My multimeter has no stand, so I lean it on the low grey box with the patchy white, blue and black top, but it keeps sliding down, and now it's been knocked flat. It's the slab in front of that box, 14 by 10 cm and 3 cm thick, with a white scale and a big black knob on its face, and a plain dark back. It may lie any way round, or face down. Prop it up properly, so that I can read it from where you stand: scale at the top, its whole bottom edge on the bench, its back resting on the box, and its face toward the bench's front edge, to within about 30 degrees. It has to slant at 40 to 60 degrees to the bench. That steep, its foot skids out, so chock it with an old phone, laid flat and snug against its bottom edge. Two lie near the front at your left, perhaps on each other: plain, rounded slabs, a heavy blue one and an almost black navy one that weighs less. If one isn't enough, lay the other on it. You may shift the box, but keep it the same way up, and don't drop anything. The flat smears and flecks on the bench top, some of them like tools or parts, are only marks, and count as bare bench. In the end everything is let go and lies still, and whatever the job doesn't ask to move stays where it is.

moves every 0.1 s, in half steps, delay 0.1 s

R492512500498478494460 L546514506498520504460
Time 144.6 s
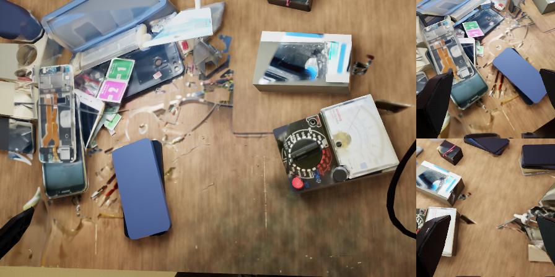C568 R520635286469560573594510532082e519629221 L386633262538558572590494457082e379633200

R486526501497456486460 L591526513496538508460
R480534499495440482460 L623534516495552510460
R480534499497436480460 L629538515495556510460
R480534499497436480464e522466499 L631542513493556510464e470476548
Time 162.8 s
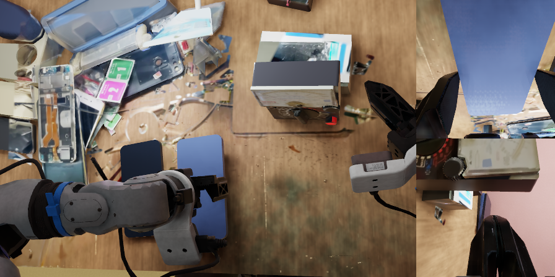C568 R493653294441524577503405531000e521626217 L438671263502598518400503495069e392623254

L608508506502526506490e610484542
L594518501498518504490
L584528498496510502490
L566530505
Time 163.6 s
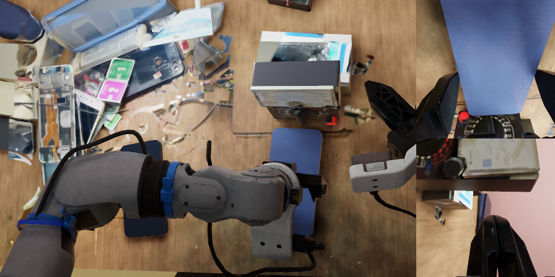C568 R493653294441524577503405531000e521626217 L466677266502598518401500510069e421621260

L509512512
L506504506502502500514
L504504504502502500514
L504502500502502500510
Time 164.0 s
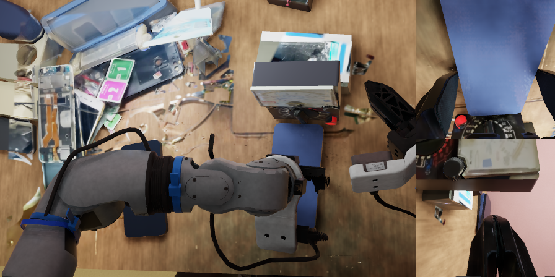C568 R493653294441524577503405531000e521626217 L466679268502598518400500510076e422621260

L504502500
L504502500
L504502500
hold
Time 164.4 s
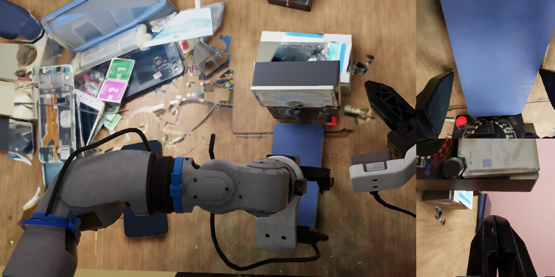C568 R493653294441524577503405531000e521626217 L466679267502598518400500510081e422621260

L500492500
L500482498
L500462496500498496500
L498446498498492492500
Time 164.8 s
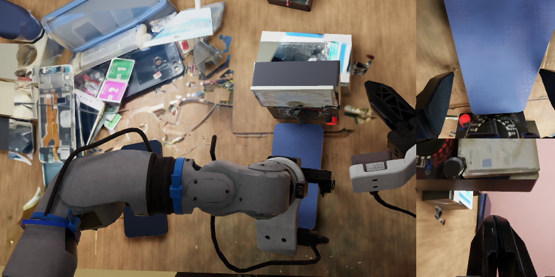C568 R493653294441524577503405531000e521626217 L467677267502598519401500512081e421621261

L490444503492474468460e443480515
L484448507487460449460e410494505
L477452513484444431460
L483450513484440419460
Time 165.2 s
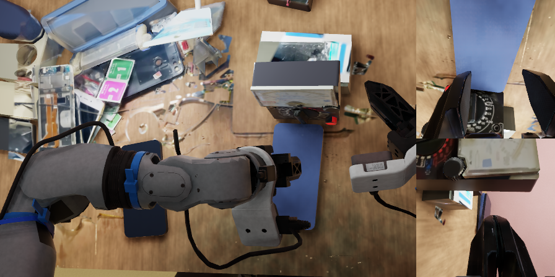C568 R493653294441524577503405531000e521626217 L462670269521596516403523488036e408620260

L481446521488434415464
L481440525489434412482
L481438529491434412500
L478436533491432412500
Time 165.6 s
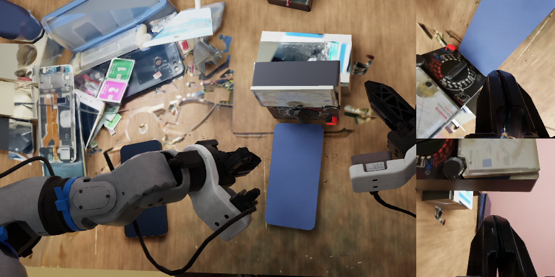C568 R493653294441524577503405531000e521626217 L458665271553582522433557452000e391625252

L480440541500440420500
L483444549506444428500
L498458570529462448500e504536462
L508472582546476468500e525536487
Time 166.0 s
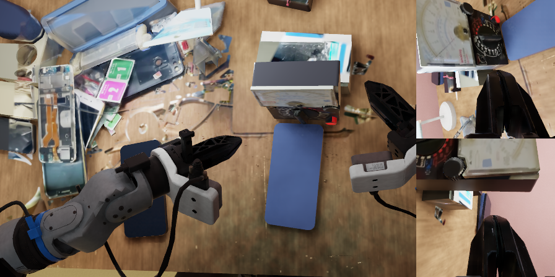C568 R493653294441524577503405531000e521626217 L455657278572553545485575436000e383631239

L517484595563486487500
L517494595568488496500
L513502557544494502500
L503508522520498503500
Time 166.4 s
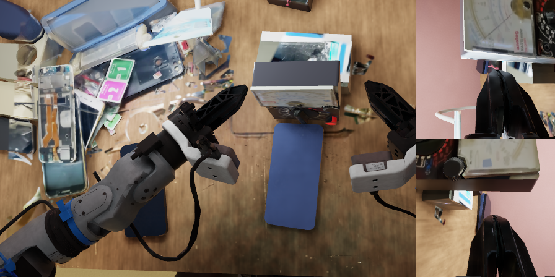C568 R493653294441524577503405531000e521626217 L459654295571525566501593464000e388636240

L498502500506500502500
hold
L502498496
L502498496
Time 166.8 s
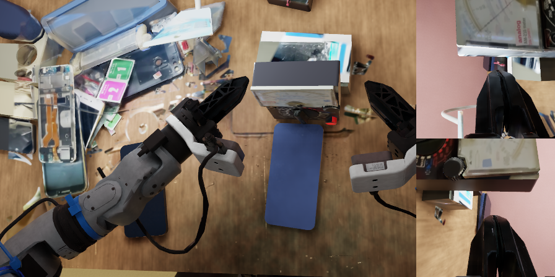C568 R493653294441524577503405531000e521626217 L459655297570522568500595469000e390637241

L502498496
hold
hold
hold
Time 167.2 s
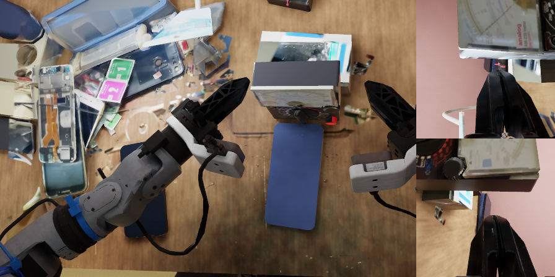C568 R493653294441524577503405531000e521626217 L459655296570522568500595470000e390637241

hold
R484498505 L508500500
R466496508 L514498499
R458494506 L522496497
R458494504 L524496497
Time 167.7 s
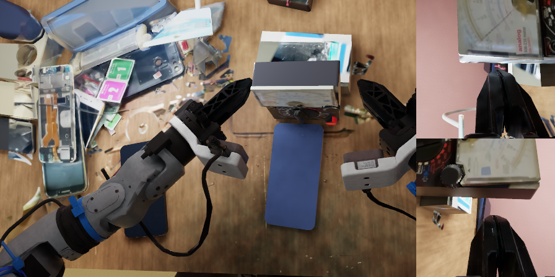C568 R490653295441524577502405531000e521627217 L461655296570521568500595470000e391637241

R466494502 L526494495
R470496502 L524496493
R478496501498498502500 L522496493
R478496499496496502500 L522494493498504500500
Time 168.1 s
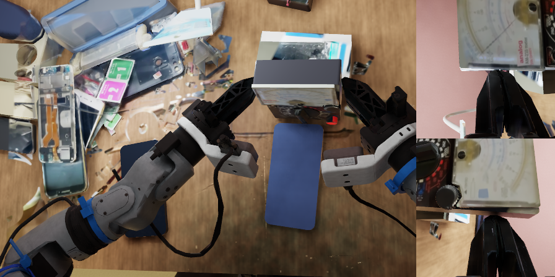C568 R486652296443525579502405531000e520628216 L463655296568522570500595470000e393638242

R478496503490494505500 L522494497490508501500
R479496511484492507500 L524494503484508499500
R479496515476492507500 L526496509474508497500
R481498517472492509500 L527496511470508498500
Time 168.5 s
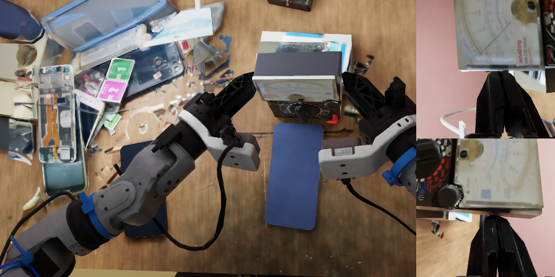C568 R486653298445531577502408538000e520628218 L463655298566528570497594465000e394637243

R481500517468492510500 L526498509464508496500
R479500517466492510500 L524500507462508496500
R483502513466494510500 L522502507464508496500
R485504511469494512500 L520502507466508496500
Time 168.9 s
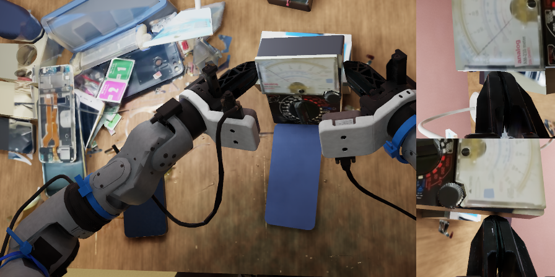C568 R487655302444545570504417556000e520626223 L464656302565543563496584447000e397635247

R484498507482494509500 L520498501478508493500
R482494503494494508500 L518494497490506493500
R480490501500494506500 L516488495498506494500
R480490501502494506500 L518488493500506494500
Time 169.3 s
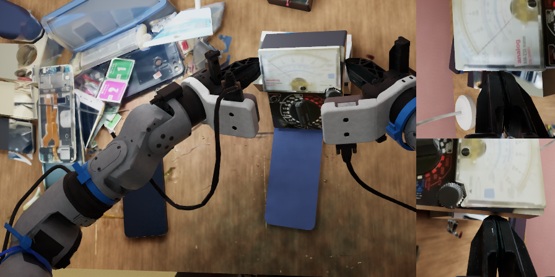C568 R487657303443551564506425565000e519625227 L464658303566550557496578437000e398634250

R480490501502494506500 L518488493500506494500
R480488501502494506500 L516488493500506494500
R480488501502494504500 L516488493500506496500
R482488499504494504500 L516488493500506496500
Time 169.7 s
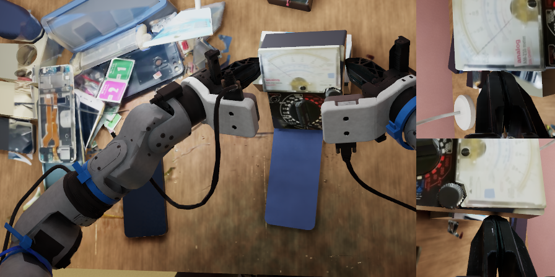C568 R487657303443552564507425566000e519625227 L464658303566550556496577436000e398634250

R482490499504494504500 L516488493502506496500
R482488501504494504500 L516488493502506496500
R484490499504494504500 L516488493502506496500
R484490499504494504500 L516488493502506496500
R482488501504494504500 L516488493502506496500
R484490499504494504500 L516488493502506496500
R484490499504494504500 L516488493502506496500
R482490501504494504500 L516488495502506496500
R484490501504494504500 L516488495502506496500
R484490499504494504500 L516488493502506496500
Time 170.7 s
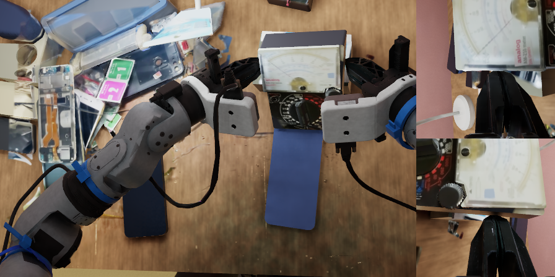C568 R487657303443552564506425566000e519625227 L464658303566551556496576436000e398634250

R482488499504494504500 L516488493504504496500
R482488499504494504500 L516488493504504496500
R486492501500494504500 L512490495500504496500
R490494501496494504500 L510494497496506496500
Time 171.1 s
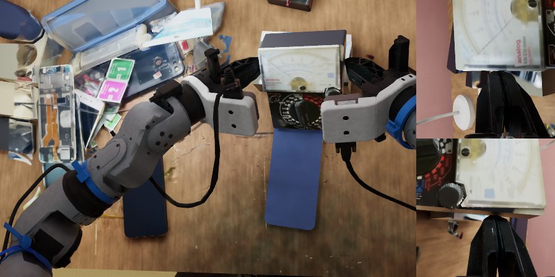C568 R487657303443552564506425566000e519625227 L464658303565551556496576435000e398634250

R492496502494494504500 L508496500494506496500
R494498502494496504500 L504498500492506496500
R498498500496498504500 L502500500494504498500
R498500500496498504500 L500500502496502498500
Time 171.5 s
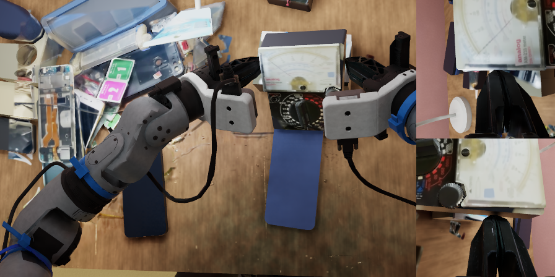C568 R487657303441554560506428569000e519625229 L464658303567552553495574432000e399633251

R500500500 L496500502496500498500
R502500502498498502500 L494502502
R504500502 L492502502496500500500
R506500502496500500500 L490502505
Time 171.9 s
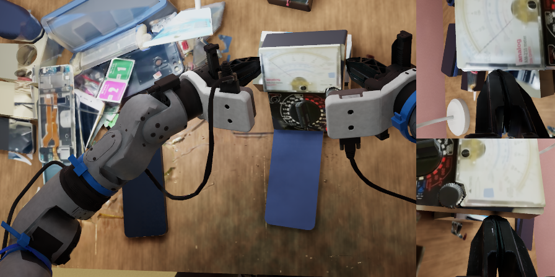C568 R487657303440554559506429571000e519625229 L464658303568553551496572431000e398633251

R512500493 L484504501
R515498489 L478504499496498502500
R518494459 L475504481492498502500
R521492435 L472508467488496503500
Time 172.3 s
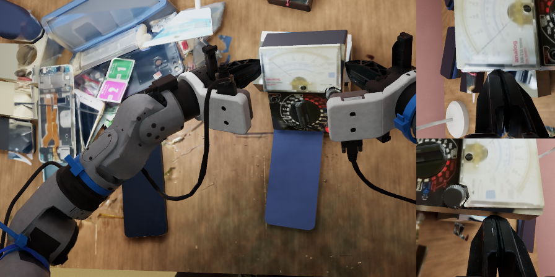C568 R487657301438554557505430572000e520624227 L464658301570553548494571430000e397633250

R520482417498506498500 L474510457486492505500
R515472413496506500500 L478510453484492505500
R529458410482504501540 L490518456482494507500
R542448414470504502540 L500528462478496509500
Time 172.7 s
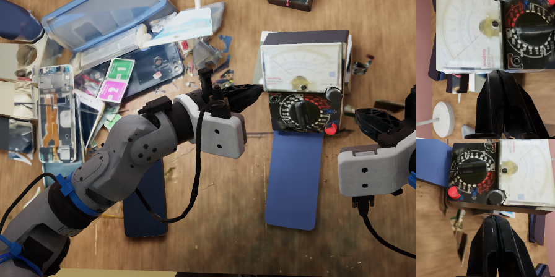C568 R490655284438556554506434575005e525618214 L463658292570556543494566425000e394634247

R546448429468504502540 L509542474481496511500
R541454444470504504540e506432468 L511552477481496511500
R531468472482504503538e501464482 L503556490489494511500
R522482491492504500523 L494556500493494510500
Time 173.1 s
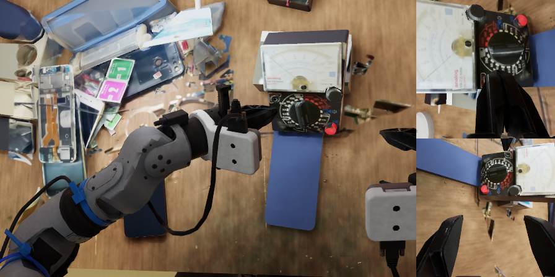C568 R496648270436564543507450586066e528605206 L467662286570562536491558419000e397636247

R516494501498504496508 L488550507498494508500
R520504501496506494500 L484546507498494508500
R518508501496506494500 L484534505500494508500
R518508501496506494500 L484524505500494506500
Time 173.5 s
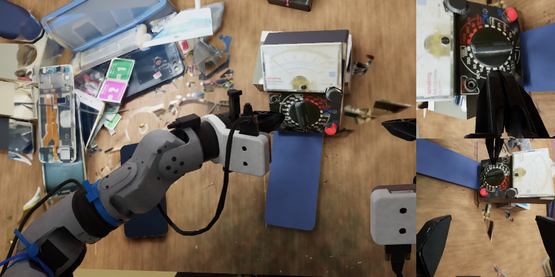C568 R496646270435563542507450586081e528603205 L468668286569563535491556418000e398637246

R518508501496506494500 L484516507500494506500
R516506501498506496500 L482516507498494506500
R510504501 L482514507498494506500
R506502500 L484514505500496506500
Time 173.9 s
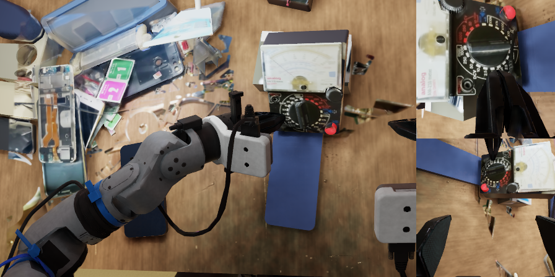C568 R498646270437565542508451587081e529603205 L468669286569563535491556418000e398638246

L486512505500496506500
L488510505500496506500
L488510505498496504500
L490508505
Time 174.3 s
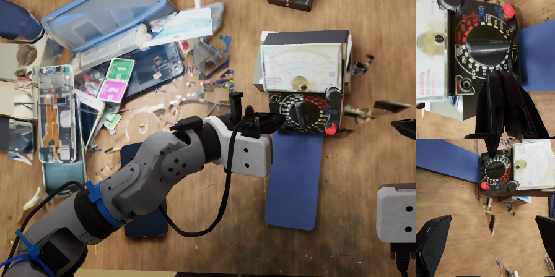C568 R498646270437565543509451587081e528603204 L468669286568564536490556418000e398638246

L490508505
L492506502
L492506502
L492506502
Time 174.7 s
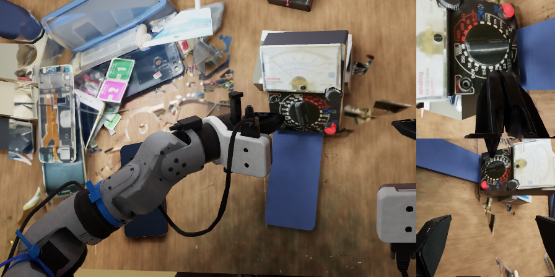C568 R498647270437565543508451587081e528603204 L467669286568564536490556418000e398638246

L492504502
L494504502
L494504502
L494504502
L494504502
L494504502
L494504502
L494504502
L494504502
L494496502
L494486502
L490470501
L492452498
L481430483498506494540
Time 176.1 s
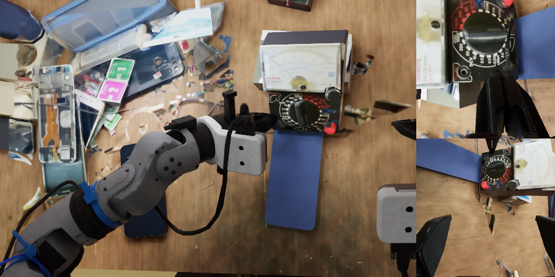C568 R498647270437565543508451587081e528603204 L464669287564567537491554416000e396637245

L472418463493510490540
L455414450491512488540
L451414442489514487540
L447412443489516487537
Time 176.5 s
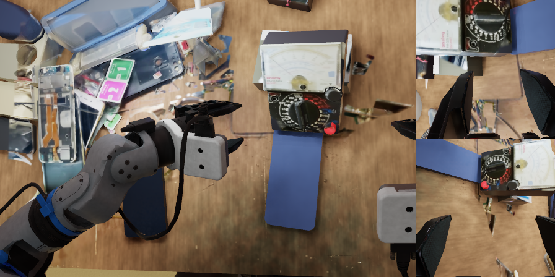C568 R498647270437565543508451587081e528603204 L453659282564569533491549414052e387632243

L447410443489516487522
L474434459495514486507
L501456478501512488500
L516476491503510490500
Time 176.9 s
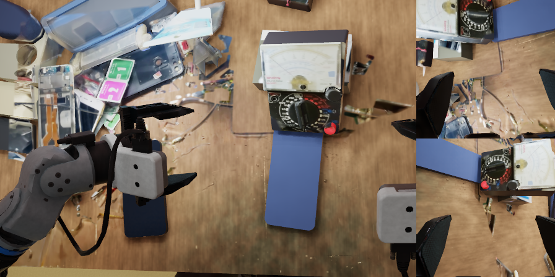C568 R498647270437565543508451587081e528603204 L443649275567569526490543410081e377626237

L514484493504508494500
L512488493504508496500
L512488493504506496500
L510490493502506496500
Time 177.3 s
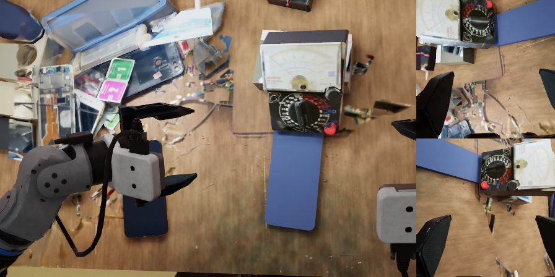C568 R498647270437565543508451587081e528603204 L444648275569568525489544411081e377626237

L506494498
L504496500
hold
hold
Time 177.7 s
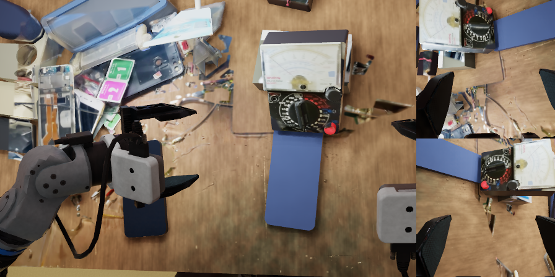C568 R498647270437565543508451587081e528603204 L445646274571567524488545412081e377626237

hold
hold
hold
hold
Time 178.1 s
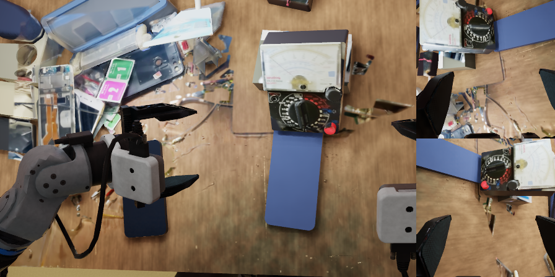C568 R498647270437565543508451587081e528603204 L445646274571567524488545412081e377626237

hold
hold
hold
hold
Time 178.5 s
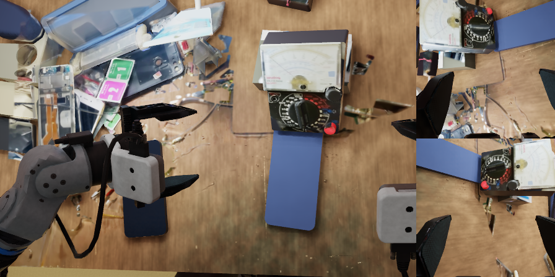C568 R498647270437565543508451587081e528603204 L445646274571567524488545411081e377626237

hold
hold
hold
hold
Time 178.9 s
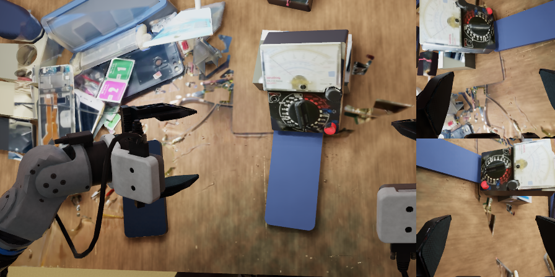C568 R498647270437565543508451587081e528603204 L445646274571567524488545411081e377626237

done
